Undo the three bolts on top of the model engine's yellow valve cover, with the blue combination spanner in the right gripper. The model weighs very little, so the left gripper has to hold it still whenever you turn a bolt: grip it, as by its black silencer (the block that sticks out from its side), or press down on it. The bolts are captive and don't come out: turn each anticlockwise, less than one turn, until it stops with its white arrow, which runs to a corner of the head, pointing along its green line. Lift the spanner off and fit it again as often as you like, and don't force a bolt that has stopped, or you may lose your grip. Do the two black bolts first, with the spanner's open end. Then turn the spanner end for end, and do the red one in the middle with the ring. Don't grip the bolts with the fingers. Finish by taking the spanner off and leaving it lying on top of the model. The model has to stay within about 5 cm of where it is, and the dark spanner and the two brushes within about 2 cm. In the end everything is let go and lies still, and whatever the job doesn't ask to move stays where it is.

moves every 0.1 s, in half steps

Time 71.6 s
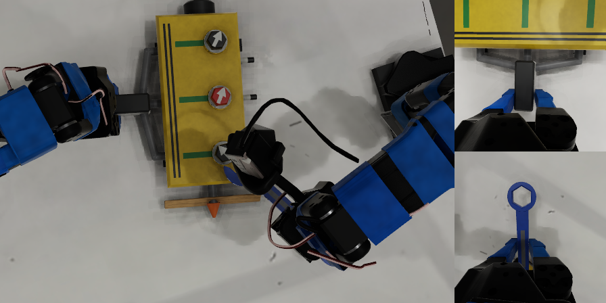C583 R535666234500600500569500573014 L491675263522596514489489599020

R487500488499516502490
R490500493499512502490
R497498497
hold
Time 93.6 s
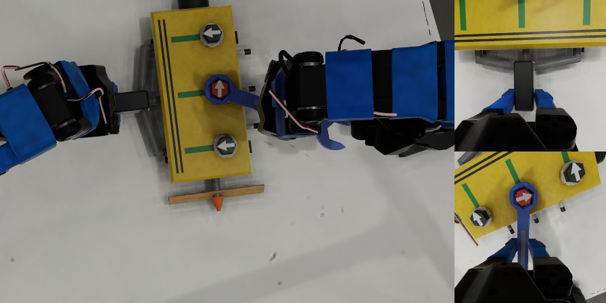C583 R531667266500600500473500404014 L491675263522597514488489599020

R502500520500466500490
R500500519500466500490
R498500518500466500490
R498500518500466500490
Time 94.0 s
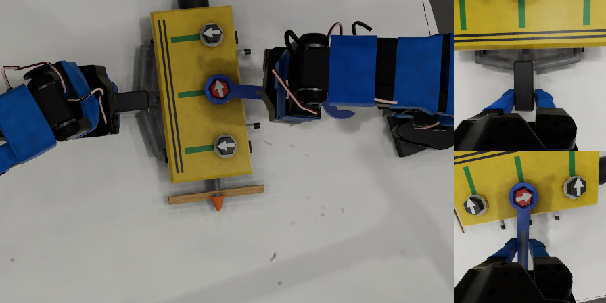C583 R531667269500600500499500400014 L491675263522597514488489599020

R498498520499464502490
R496500520500464500490
R496500518500466500490
R495500517500466500490
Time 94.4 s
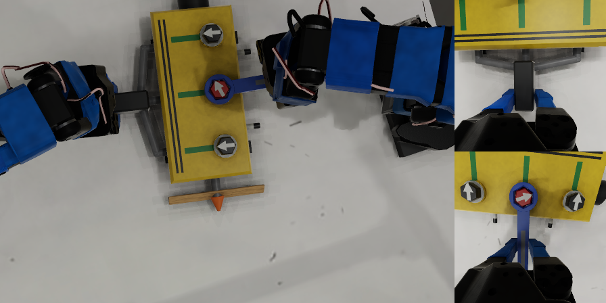C583 R530667273499600500525500403014 L491675263522597514488489599020

R494500519500466500490
R493500517501466498490
R499496504500490500490
R504492493500514500490
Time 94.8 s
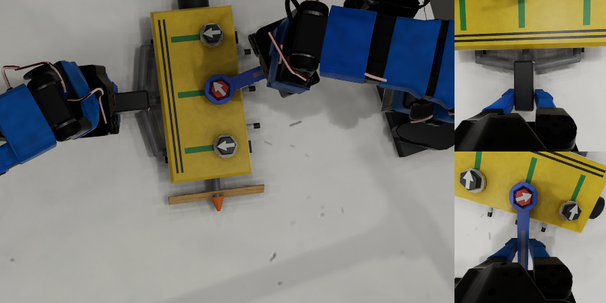C583 R529667275499600500541500409014 L491675263522597514488489599020

R505486491500520500490
R502482492500516500490
R503482490500518500490
R504484489500522500490
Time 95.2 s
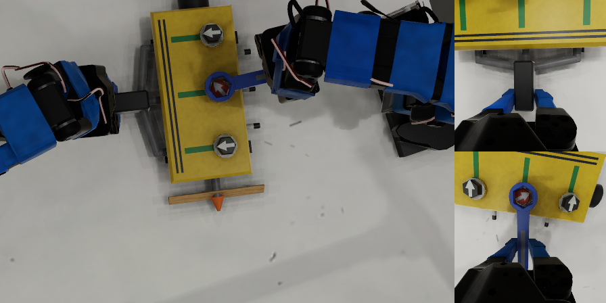C583 R530665273501600500524499403014 L491675263522597514488489599020

R505488485500528500490
R506490481499534502490
R504488480499536502490
R504490480500534500490
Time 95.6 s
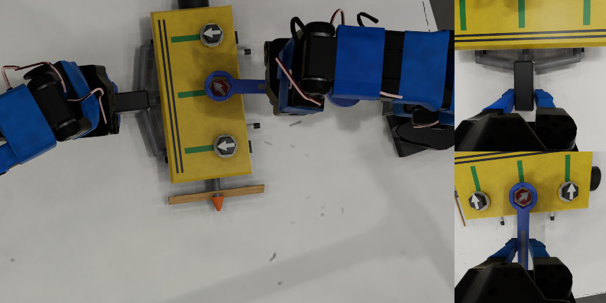C583 R531663270500600500499500400014 L491675263522597514488489599020

R502492480500536500490
R502496480500536500490
R500496481500534500490
R498496480500536500490
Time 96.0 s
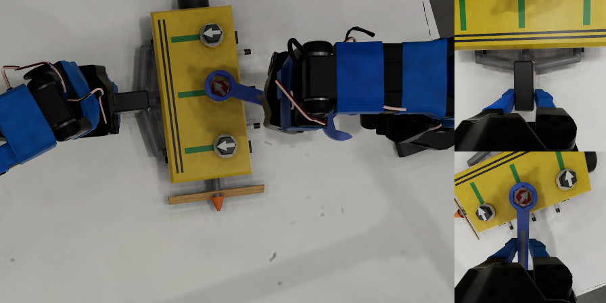C583 R530662266498600500472499404014 L491675263522597514488489599020

R498498480500536500490
R498500480501536498490
R495498482501534498490
R493498483500534500490
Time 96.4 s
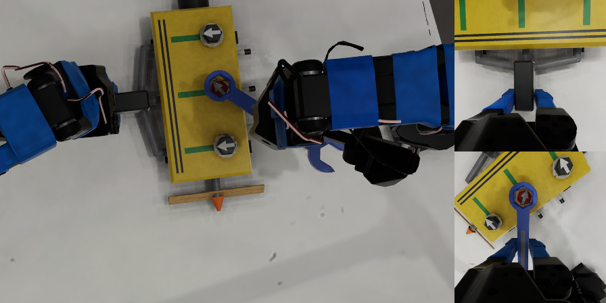C583 R529662262498600500447499415014 L491675263522597514488489599020

R497498489500520500490
R497498491500518500490
R495498488500524500490
R495498488500522500490
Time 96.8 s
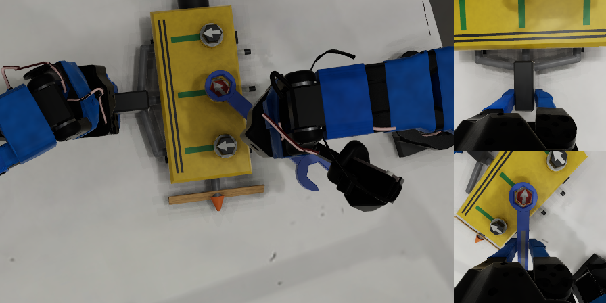C583 R528662260498600499434498425014 L491675263522597514488489599020

R498504493501510498490
R501510498
R500506500
hold
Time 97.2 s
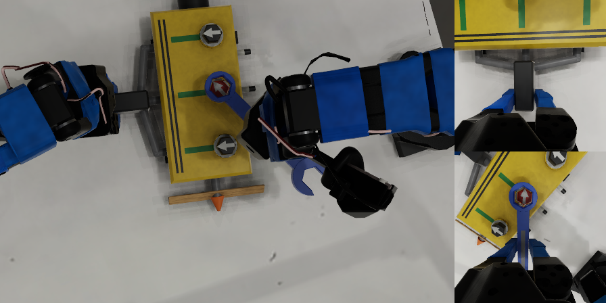C583 R528663260499600500432499427014 L491675263522597514488489599020

hold
hold
R499504496499506502490
R499508491499514502490
R498508493500510500490
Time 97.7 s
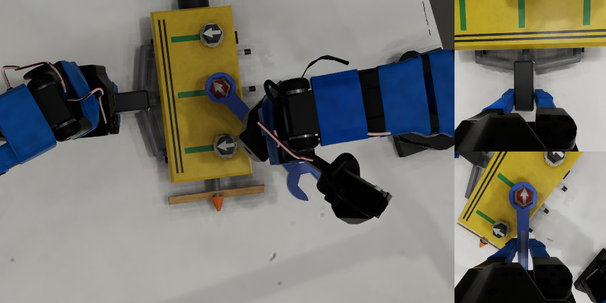C583 R528664259498600499428498430014 L491675263522597514488489599020

R500508500
R499508502
R501508503
R502508501
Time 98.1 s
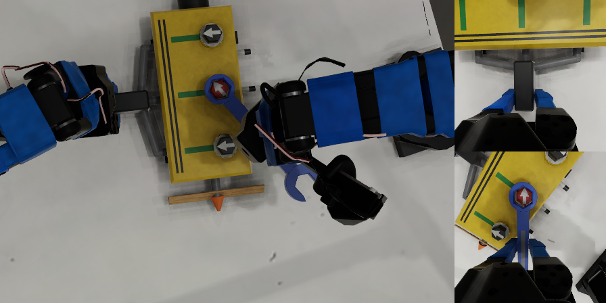C583 R528665259499600500428499431014 L491675263522597514488489599020

R500506500
hold
hold
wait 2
R504504508500484500490
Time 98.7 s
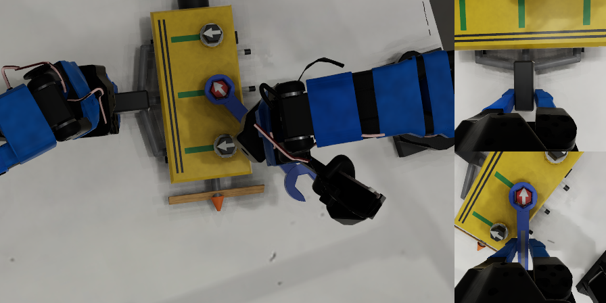C583 R528666259499600500429499430014 L491675263522597514488489599020

R508504515500468500490
R511502518500464500490
R509500518499466502490
R507498517499466502490
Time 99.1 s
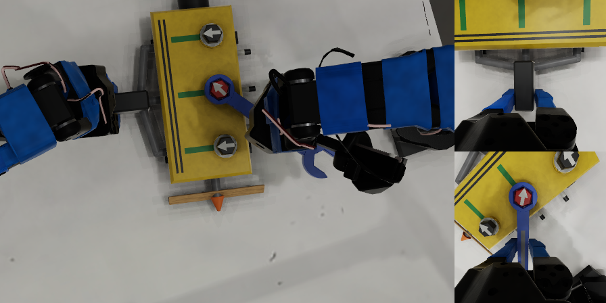C583 R530667262500600500449499414014 L491675263522597514488489599020

R507498517500466500490
R505498518500466500490
R505498518500464500490
R504500520500464500490
